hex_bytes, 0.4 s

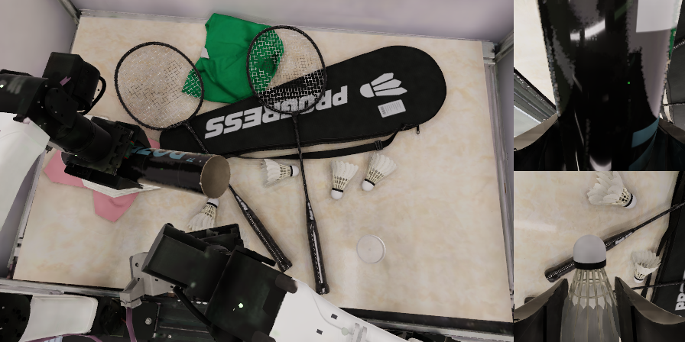R -63 582 15, -33 93 19, -14 -24 96, 43. L -225 598 166, 13 99 -4, 28 1 96, 62. Camera 776, -1 97 26, 100 1 0

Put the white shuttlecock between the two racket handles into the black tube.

6CEA394695C66A27128D68008047FF800800800C3D
